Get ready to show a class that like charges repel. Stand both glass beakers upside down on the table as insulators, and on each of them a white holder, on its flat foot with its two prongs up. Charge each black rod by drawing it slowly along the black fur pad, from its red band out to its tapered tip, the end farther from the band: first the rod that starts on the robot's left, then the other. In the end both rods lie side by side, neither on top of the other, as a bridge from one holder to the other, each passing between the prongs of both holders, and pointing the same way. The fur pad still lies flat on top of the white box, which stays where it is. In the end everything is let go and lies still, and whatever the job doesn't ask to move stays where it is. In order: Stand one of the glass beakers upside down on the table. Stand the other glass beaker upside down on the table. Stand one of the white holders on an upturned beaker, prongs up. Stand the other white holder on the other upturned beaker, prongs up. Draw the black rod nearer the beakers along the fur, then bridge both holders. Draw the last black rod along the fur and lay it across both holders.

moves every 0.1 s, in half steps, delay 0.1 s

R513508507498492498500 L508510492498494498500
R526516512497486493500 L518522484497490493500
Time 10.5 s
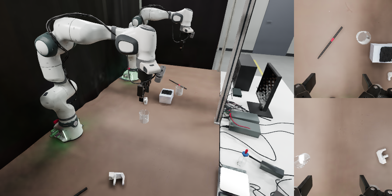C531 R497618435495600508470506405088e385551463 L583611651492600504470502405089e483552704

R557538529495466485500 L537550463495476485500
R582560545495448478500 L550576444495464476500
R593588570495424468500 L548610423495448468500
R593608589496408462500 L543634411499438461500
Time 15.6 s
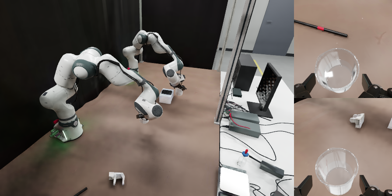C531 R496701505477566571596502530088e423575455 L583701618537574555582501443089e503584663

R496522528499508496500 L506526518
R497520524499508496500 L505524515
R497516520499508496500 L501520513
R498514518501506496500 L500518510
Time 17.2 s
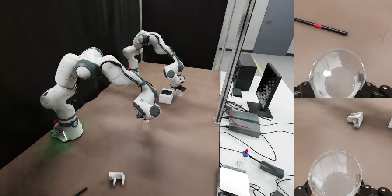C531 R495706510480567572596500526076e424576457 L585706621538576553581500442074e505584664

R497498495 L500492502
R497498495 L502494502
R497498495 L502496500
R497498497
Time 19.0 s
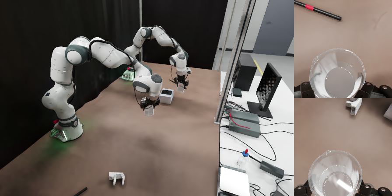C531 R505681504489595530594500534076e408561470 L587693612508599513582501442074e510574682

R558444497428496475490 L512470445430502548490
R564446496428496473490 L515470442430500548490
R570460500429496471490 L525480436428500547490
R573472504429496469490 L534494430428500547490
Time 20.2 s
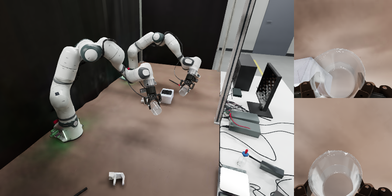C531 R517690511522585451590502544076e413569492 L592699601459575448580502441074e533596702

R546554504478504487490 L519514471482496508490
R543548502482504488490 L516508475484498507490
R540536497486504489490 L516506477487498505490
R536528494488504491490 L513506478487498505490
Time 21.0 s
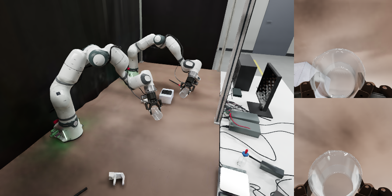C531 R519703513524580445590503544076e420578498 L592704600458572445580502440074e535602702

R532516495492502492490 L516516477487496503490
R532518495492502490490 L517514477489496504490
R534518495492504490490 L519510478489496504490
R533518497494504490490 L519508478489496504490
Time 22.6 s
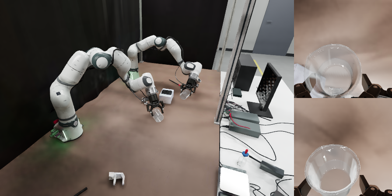C531 R524707512527577442590500543088e423583500 L594707597457568440581500442088e537607701

R496496499 L499498504
R496494499 L499498504
R496496499 L499498504
R494496499 L499498504512500492500
R494496499 L499500504522500486500
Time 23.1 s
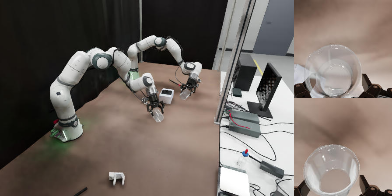C531 R524707512527577442591500542088e423584501 L595707597458569441581500442088e536606699

R494496499 L497502503534500477500
R494496499 L495504503546498471500
R494498499511500507500 L492506508553498467500
R494498499522500511500 L491506512554498463500
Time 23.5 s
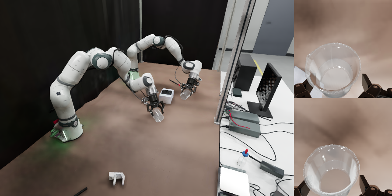C531 R524707512527577442591500542088e424583499 L595706595466581453581500441088e532600693

R494500501537500519500 L492508519554498463500
R492504500550498526500 L493510523554498463500
R490502498557498527500 L494514525554498463500
R490500500559498528500 L497514524552498463500
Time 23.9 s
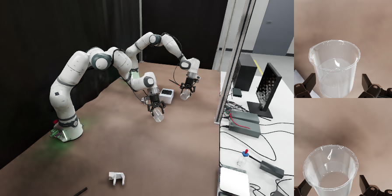C531 R525707512521586453591501542088e425582495 L595706595480594473581500441088e526594684

R487500503560498526500 L497514520552498463500
R486500507560498526500 L500514518549498464500
R487502511558498524500 L500514518549498464500
R489500512558498524500 L501514521551498465500
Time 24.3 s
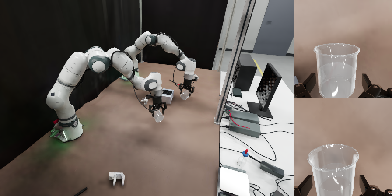C531 R524708511506598482591503542088e427580481 L594707596500600500580500441088e517591672

R493500513559498522500 L504512519551496465500
R499502514561498522500 L509510514552498463500
R501508513561500522500 L512514509550498462500
R505510513560500524500 L517522506550498462500
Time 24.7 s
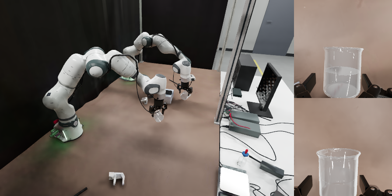C531 R521707511494599508590502543088e429581469 L593705598516596524581502441088e510592663

R513510515560500524500 L519528504543498465500
R518508519562502524500 L522530503538500468500
R522508519563502523500 L526530504531500474500
R525506518563502521500 L525526506525500479500
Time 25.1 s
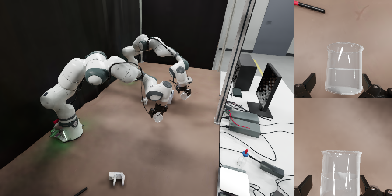C531 R519708511480593532590504544088e432587459 L592705597528587541581502441088e505598655

R527504518558504517500 L527522508518500484500
R527502518552504516500 L524520510511498486500
R527498518544504512500 L523520509509498490500
R527496518537504508500 L520518511506498491500
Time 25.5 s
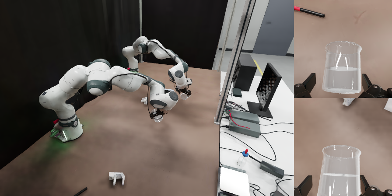C531 R519709511471582550590505544088e436596451 L593706597531583546581502442088e504602652

R527494518528504502500 L518518510506500491500
R525492516523504499500 L516520510506500491500
R524490514519504498500 L513522507506500493500
R520488511517504498500 L508518502
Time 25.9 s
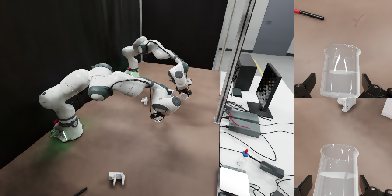C531 R520710512469578554589504544088e437600450 L595706598533582547581501442088e504603652

R521488509515504497500 L504510499
R518494504513504499500
R510498502508504500500 L498494498
R506502501 L496494499
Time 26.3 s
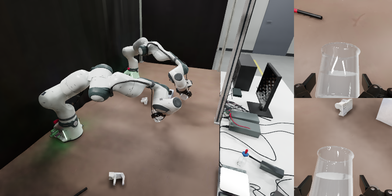C531 R522708513471575560590501543088e438602449 L596709598535580548581500442088e504606651

R502502502 L496496501
L495498503
L495498503
L497498503
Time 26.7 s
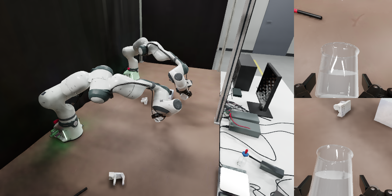C531 R523708513471574561590500543088e438603448 L596708598535580548581500442088e505606651

L497498503
L497498503
L499498504
L499498504
L497498503
L497498503
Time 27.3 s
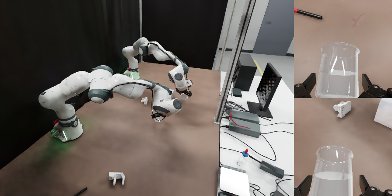C531 R523708514471574561590500543088e438603448 L596708598534581548581500442088e505606652

L495498503
L497500503
hold
hold
hold
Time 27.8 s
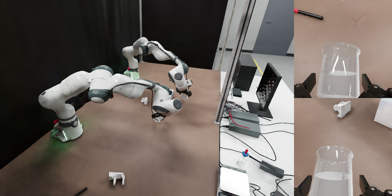C531 R523708514471574561590500543088e438603448 L595708599534581548581500442088e505605652

hold
hold
hold
hold
hold
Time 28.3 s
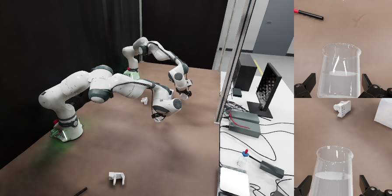C531 R523708514471574561590500543088e438603448 L595708599534581548581500442088e505605652

hold
hold
hold
R498500502500500500460 L500500498500500500460
R498500502500500500460 L500500498500500500460
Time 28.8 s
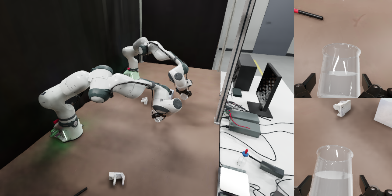C531 R523708513471574560590500543087e438602448 L595708599534581548581500442086e505605652

R498500502500500500460 L500500498500500500460
R498502502500500500460 L500500498500500500460
R498500502500500500460 L500500498500500500460
R498500502500500500460 L500500498500500500460
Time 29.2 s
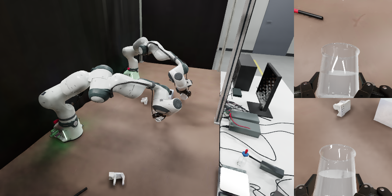C531 R523708513471575560591500542074e438602448 L595708599534581548581500442074e505605652

hold
hold
hold
hold
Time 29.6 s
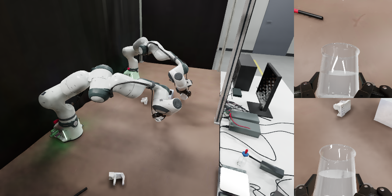C531 R523708514471575560591500542074e437601449 L595708599534581548581500442074e505605652

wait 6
R500486500 L500486498
R500472500 L500472498
R501442504489496495490 L502452474488502509490
R504412511476494488490 L501432449475502519490
R507406516456488478490 L494436421457502533490
R508412518437484469490 L491446406447504545490
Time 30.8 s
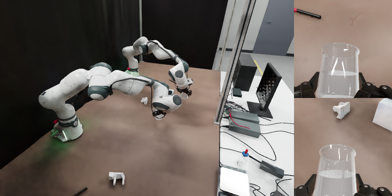C531 R524703514473578557590500543074e436597451 L595703593532585543581499441074e505603653

R509430516428482465490 L483460404439504550490
R510446509425482462490 L477470404437504551490
R517458498427482461490 L467472404437504551490
R523464491427482459490 L456470404437504551490
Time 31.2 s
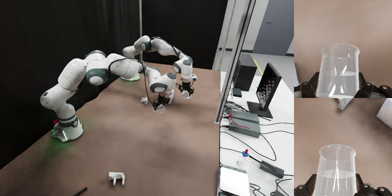C531 R525692519486597520586502551074e430583465 L591697578507599512580501439074e512601659

R528468486430482457490 L450466403437504551490
R532468487432482456490 L449464400435504551490
R534470487433482454490 L449466400435504553490
R536470488435482452490 L449470400435504553490
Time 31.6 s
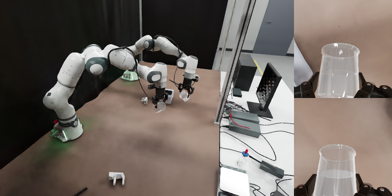C531 R527690519504599488582503557074e425577477 L584692566485598485578503437074e517602664

R538476488435482450490 L446478404435502553490
R537482490437480451490 L444484405435500553490
R538496488445482455490 L441496417439500550490
R538508486450484458490 L443504427445498545490
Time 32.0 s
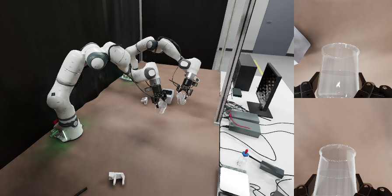C531 R530689518529587459578504563074e422576487 L574690554460582460575504434074e522607669

R540520487459486464490 L448510441452498538490
R542528487464488469490 L452512450457498533490
R541534491470490477490 L463514463468498525490
R540532495478492481490 L474514471475496521490
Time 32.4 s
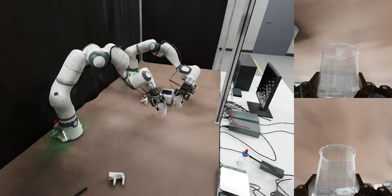C531 R532694516545572447574503567074e421578494 L565695547447565445574504433074e526615671

R537522500483494486490 L486508480482496514490
R538510505486496489490 L495498485485496511490
R539500509490496490490 L501490486488496508490
R541494509490496490490 L504486484488494508490
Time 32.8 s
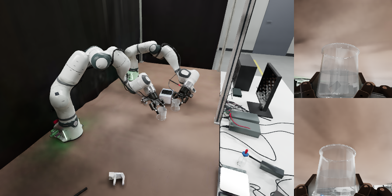C531 R531701515547568444574505568074e423581497 L562701546444560443573504432074e527619671

R541494509490496490490 L506486485488494506490
R540496511490496490490 L504490484488496506490
R540498511492496490490 L503494486488496508490
R540500511492496490490 L501496486490496508490
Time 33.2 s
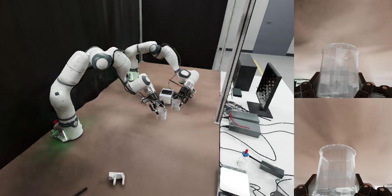C531 R531702514547568444574505567074e424582497 L562702546444560442573504432074e527620671

R540500511492496490490 L504496484490496508490
R542500512492496490490 L506494485488496506490
R542498514492494490490 L506492483488496506490
R540498513492494490490 L506490483490496506490
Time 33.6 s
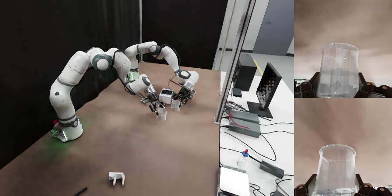C531 R532703514547567443574505567074e424583498 L562703546444559442573504432074e527621671

R540498513492496490490 L506490485490496506490
R538498513492496490490 L506490485490496506490
R538498513492496492490 L504490484490496506490
R538498513492496492490 L504490484490496506490
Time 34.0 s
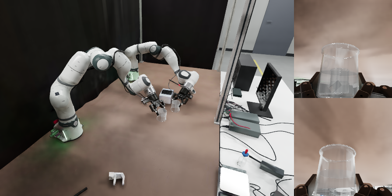C531 R532703514548567443574504567074e425584498 L562703546444559442574504432074e527622671

R538498513494496492490 L504490484490496506490
R534496512494496492490 L503490486490496506490
R525496508495498495490 L503490488493496505490
R518494504 L503492495
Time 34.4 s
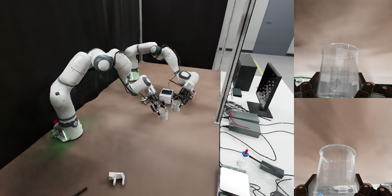C531 R535704515551565443572504569074e425585499 L562703544443556440574503433074e527623671

R508494502 L502492498
R502494498 L502494500
R498494498 L500496502
R497494497
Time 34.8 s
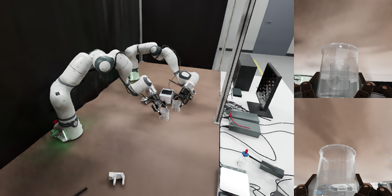C531 R537704516551563442573504569074e426587500 L563702544444554438575503434074e528623671

R497494497
R497494497
R497494497
R497494497
R497496497
R497496497
R497496497
R497496497
R497496497500500500514 L498500502502502498514
R497496497500500500514 L498500502502502498514
R497496497500500500514 L498500502502502498514
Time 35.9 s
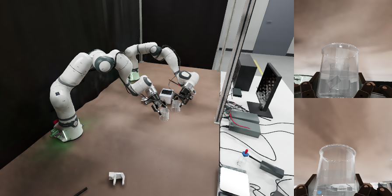C531 R537704516551563442573504569077e426587500 L563702543444554438575503434080e528623671

R496496499500500500511 L498500502502502498508
R494500499 L497504503
R494504499 L495508505
R494506499 L497510505
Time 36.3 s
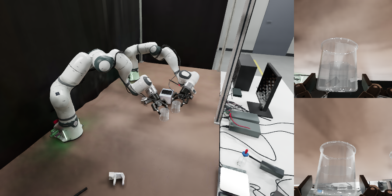C531 R537702516552563442573504569088e426587500 L563701543444554438575502434088e527623671

R496506501 L499510506
R500504502 L501508504
L501506504
hold
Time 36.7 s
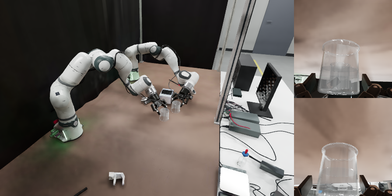C531 R536703515551563442573504569088e426586500 L562702544443555439575503433088e527623671

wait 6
R498494508 L507492506
R493486513 L510486510
R488478518 L517478516
R481470520 L520472521
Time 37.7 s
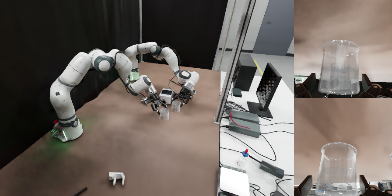C531 R537702517552563442572504569088e425586500 L563701544444556439574502433088e528622671

R475464519 L523464526
R469458518 L524460530
R462448516 L525452534
R457440517497504503500 L524444538
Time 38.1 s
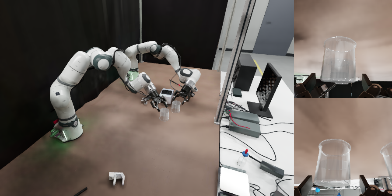C531 R536696521554563444571502570088e423583499 L567695547444556439574501433088e528619673

R462432485502508511500 L499432549509506496500
R471428454507512516500 L473424557517512488500
R488432411510514521460 L427430567529524470460
R503440380514516522460 L390442577541532456460
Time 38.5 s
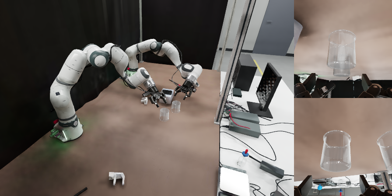C531 R534685519550565443574502568087e419577496 L567685552444561444570500429086e526608675

R506458356519516525460 L364468584545538445460
R508472350525516526465 L355490586545538438467
R494486345529518527481 L357512586540536433484
R484494347531520528488 L361526587536536432491
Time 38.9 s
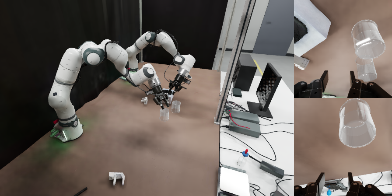C531 R537678494537575446579504561036e417571485 L547680561455585471553499415036e515585677

R467504347533520526500 L370534585530536433500
R458508351535520526500 L375534582525536434500
R448514351535520525500 L380530577519534435500
R444516352537520525500 L383526572515534436500
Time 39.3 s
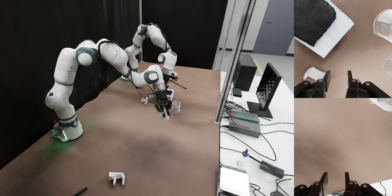C531 R534678471523585453585506553035e416568474 L529684570479597490537498407036e500570677

R437520352538520523500 L386522566510532437500
R437520354540522522500 L387518562506532438500
R436522356541522520500 L386516558502534439500
R436524358541522518500 L385512556499534440500
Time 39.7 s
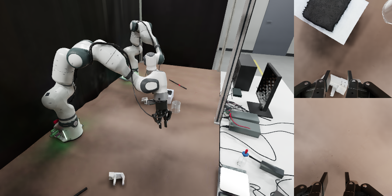C531 R525681441506595469591508541035e413566462 L510689580515599499518496402036e482560679

R434524360542522516500 L386510552496534444500
R431526363541522518500 L388506548496532446500
R430526365544522516500 L398502540493530451500
R436526368544522516500 L408500536494528455500
